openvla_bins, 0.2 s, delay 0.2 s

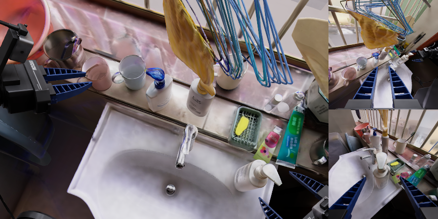R 281 196 678, -53 -51 68, 80 -57 19, 99. L -166 -57 557, 82 -16 55, 51 63 -58, 31. Camera 859, 0 -33 -94

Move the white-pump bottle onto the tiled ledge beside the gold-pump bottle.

121 123 143 128 128 128 249 128 128 128 128 128 128 80
